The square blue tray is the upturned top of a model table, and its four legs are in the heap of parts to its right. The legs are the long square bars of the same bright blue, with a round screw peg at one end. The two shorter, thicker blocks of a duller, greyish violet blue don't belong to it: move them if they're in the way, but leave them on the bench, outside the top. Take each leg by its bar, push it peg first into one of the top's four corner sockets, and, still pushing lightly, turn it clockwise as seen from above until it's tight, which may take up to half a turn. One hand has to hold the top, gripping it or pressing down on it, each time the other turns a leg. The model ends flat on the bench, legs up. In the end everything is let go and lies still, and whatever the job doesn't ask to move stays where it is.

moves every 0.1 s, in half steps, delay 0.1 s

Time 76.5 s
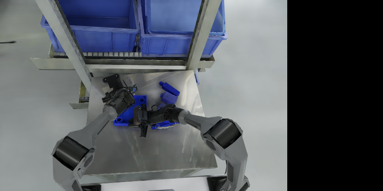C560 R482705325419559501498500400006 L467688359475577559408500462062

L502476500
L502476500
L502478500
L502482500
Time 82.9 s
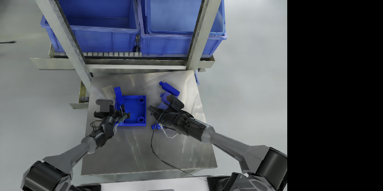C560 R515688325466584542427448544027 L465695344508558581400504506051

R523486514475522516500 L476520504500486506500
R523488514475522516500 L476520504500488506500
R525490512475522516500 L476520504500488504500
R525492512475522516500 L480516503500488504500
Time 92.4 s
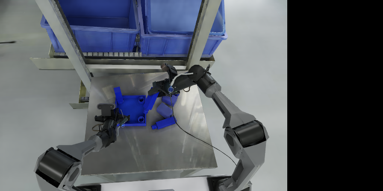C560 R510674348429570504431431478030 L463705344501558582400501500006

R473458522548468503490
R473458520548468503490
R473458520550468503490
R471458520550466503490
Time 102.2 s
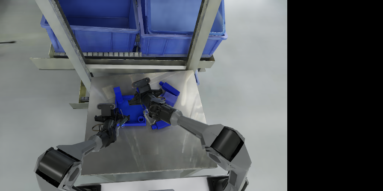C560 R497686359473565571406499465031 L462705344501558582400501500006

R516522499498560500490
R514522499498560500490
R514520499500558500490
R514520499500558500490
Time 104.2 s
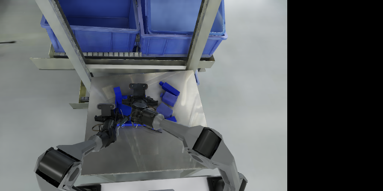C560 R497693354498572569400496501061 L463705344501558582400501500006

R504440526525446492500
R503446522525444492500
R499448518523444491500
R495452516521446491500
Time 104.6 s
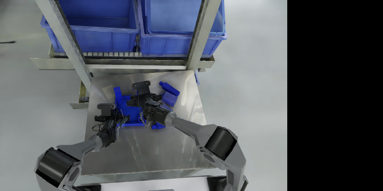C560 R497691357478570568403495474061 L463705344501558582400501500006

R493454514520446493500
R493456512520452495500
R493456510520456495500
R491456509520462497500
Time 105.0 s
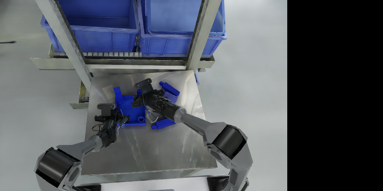C560 R498690358463569562412496452061 L463705344501558582400501500006

R491456509520464497500
R491456509518466499500
R491456511518468499500
R493456512518466501500
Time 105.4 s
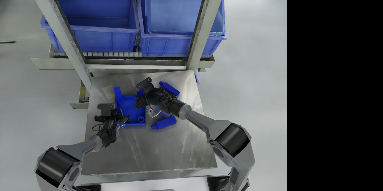C560 R497691357454570554422497437061 L463705344501558582400501500006

R493456512518466499500
R495460512518460499500
R493462510516454499500
R493468508514450499500
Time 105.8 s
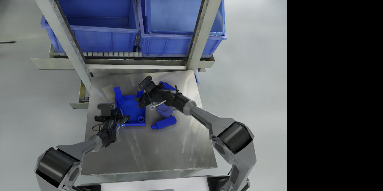C560 R497688358441568545438498422061 L463705344501558582400501500006

R492474503510448497500
R492478499508446497500
R492480493506444496500
R493480490506444498500
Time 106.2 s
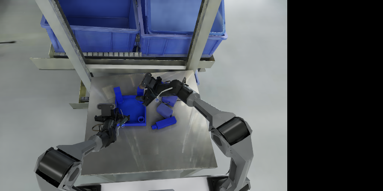C560 R496687360433567531458500409061 L463705344501558582400501500006

R493480486504444498500
R495480486502462498500
R495480484502478500500
R497480484502488500500
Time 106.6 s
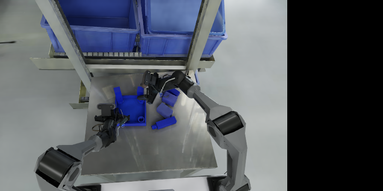C560 R495688360427567516479501402061 L463705344501558582400501500006

R497480486502490500500
R497480488500492500500
R497480488500494500500
R499484490
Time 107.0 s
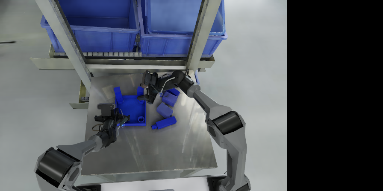C560 R495687360427567515482502402061 L463705344501558582400501500006

R499488492
R498488496
R498488498
R498492498
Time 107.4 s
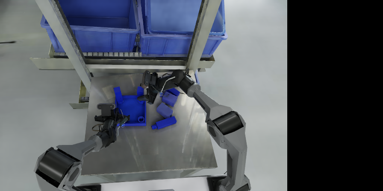C560 R495686359427567513484502401061 L463705344501558582400501500006

R498496498
hold
hold
hold
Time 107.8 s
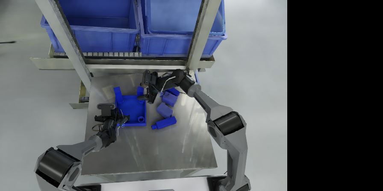C560 R495685359427567513484502401061 L463705344501558582400501500006

R500502500500500500460 L503526484490502499495
R500500500500500500460 L504550468480504499495
R500500500500500500460 L504548470480504499495
R502502502500500500470 L504544472482504499495
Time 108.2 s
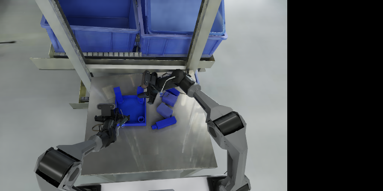C560 R495685358427567512484501401031 L463705344501558582400501500006

R502502502500500500470 L502544472482504499495
R502520500498498502470 L504544472482502499495
R504536498496498502490 L504544470480502501495
R504536498 L504544472482504501495
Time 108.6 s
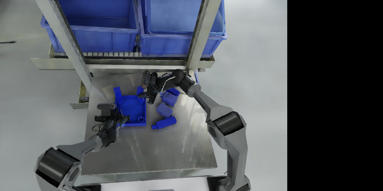C560 R495685358426567512485501401031 L463705344501558582400501500006

R507530512496514502490 L508550466478506501495
R511526523496526502490 L513554461476506498495
R510524527496530502490 L513554461476508498495
R512522531496542502490 L513552461476506498495
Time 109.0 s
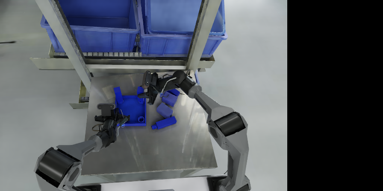C560 R495685358425565515482501402031 L463705344501558582400501501006

R514522533496552504490 L513554459476506498495
R516520535496558506490 L513556457476508498495
R500500500500500500490 L500500500500500500495
R500500500500500500490 L500500500
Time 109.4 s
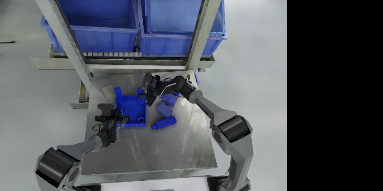C560 R496685357428565525469502405031 L463705344502558582400500502006

L502510494
L502510494
L502508494
R500504502500502500522 L502508494
R500504502500502500523 L502508494
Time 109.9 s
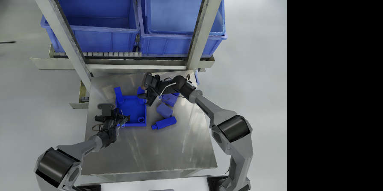C560 R496685358428565524469501405032 L463705344502558582400501502006

R514482497500502500518 L502508494
R527460490 L502508494
R541452489496504500500 L502508496
R553458489490508497500 L502508496
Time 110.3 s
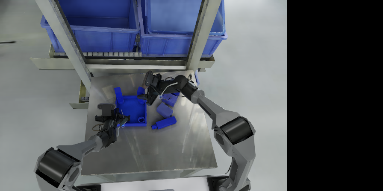C560 R497681358428564527467502406051 L463705344501558581400501501006

R561484490482516499500 L502508496
R567504492474524498500 L502506496
R569518494470530500500 L502506496
R568522496468534500500 L502506496
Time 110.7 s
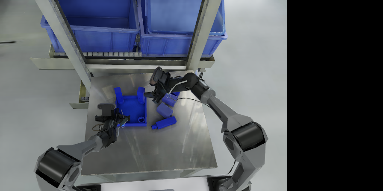C560 R507676356430565528458493410051 L463705344501558581400501501006

R568524496468534500500 L502506496
R566524496468534500500 L502506496
R564526498470534500500 L502506496
R562528496470534502500 L500506496
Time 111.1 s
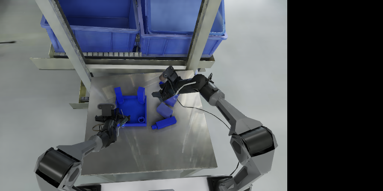C560 R517677355435569531440478423051 L463705344501558581400501501006

R560530496470536502500 L500506496
R560530496470536502500 L502506496
R558532498470536502500 L502506496
R556532500470536502500 L500506496
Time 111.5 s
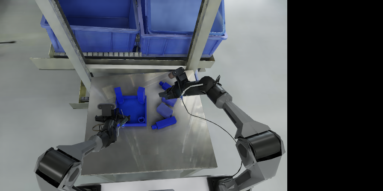C560 R526679354439572533427465441051 L463705344501558581400501501006

R554534498470536502500 L500506498
R552536497470536502500 L500504498
R550538495468536502500 L500504498
R548538495468536502500 L500506496
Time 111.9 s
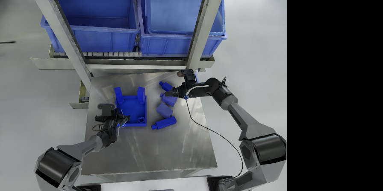C560 R534682353444575534418455464051 L463705344501558581400501501006

R547540493470536502500 L500506498
R545542493470536502500 L500506498
R541544493470534502500 L500504498
R540544495470536502500 L500504498
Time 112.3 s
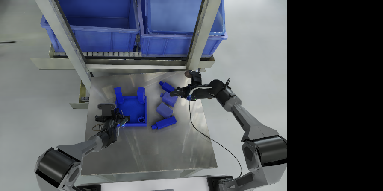C560 R540685352448578534415448490051 L463705344501558581400501501006

R538544494470536502500 L500506498
R536546494470536502500 L500506496
R528538496478522499500 L500506498
R524538496478520497500 L500506498
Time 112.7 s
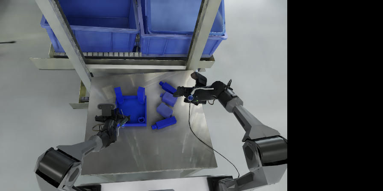C560 R544688350451581532418444516051 L463705344501558581400501501006

R522540495480520497500 L500506496
R522542493478520499500 L500504498
R518540495482512497500 L500506498
R518540497484512495500 L500506496
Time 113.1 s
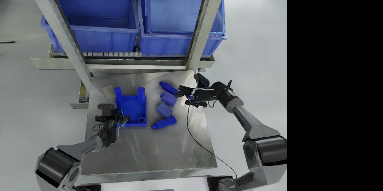C560 R546690350453583532422444530051 L463705344501558581400501501006

R518544495480512495500 L500506498
R518550493478516497500 L500506498
R518550493478514497500 L500504498
R516544493484508495500 L500506496
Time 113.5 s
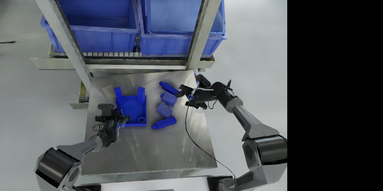C560 R547691349455584530427446541051 L463705344501558581400501501006

R514538495488502493500 L500506496
R514536495491498491500 L500506498
R514534497493498491500 L500506498
R512532497492496493500 L500504496
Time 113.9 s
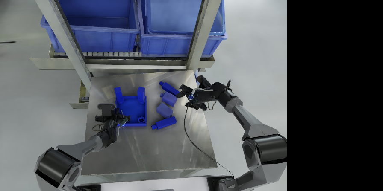C560 R548693349456585529428447545051 L463705344501558581400501501006

R510526497494496494500 L500506498
R508516499 L500506498
R504508498 L500504498
L500506498
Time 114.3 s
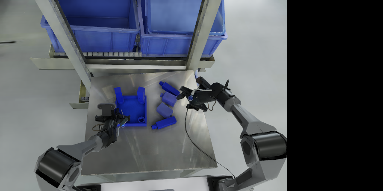C560 R549696348458587526426450546051 L463705344501558581400501501006

L500506496
L500506496
L500506498
R500498500500500500460 L500506498
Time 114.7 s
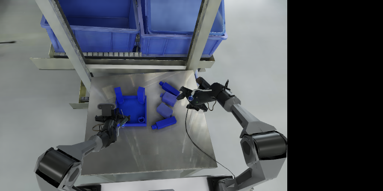C560 R549697348458587526426450545051 L463705344501558581400501501006

R500498500500500500460 L500506496
R500498500500502500463 L500506496
R500498502500502502483 L500506498
L500506498
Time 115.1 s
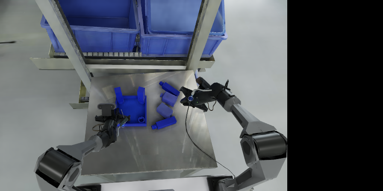C560 R549697348458587526426451545001 L463705344501558581400501501006

L500506498
L500504498
L500506498
R496512502 L500506496
R494524504500498502500 L500504498
R496540504 L500506498
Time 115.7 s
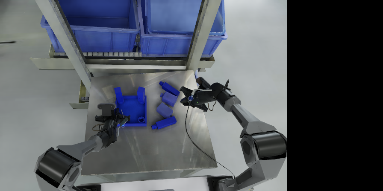C560 R549697348457587526426450546000 L463705344501558581400501501006

R498550502 L500506496
R494546506 L500506496
R487536509 L500506498
R475520516 L500506498
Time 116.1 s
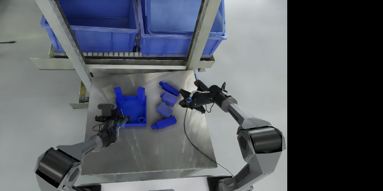C560 R548704349457587525426450546000 L463705344501558581400501501006

R463510520 L500506496
R456500527 L500506498
R454494529 L500506498
R456494531 L500504498
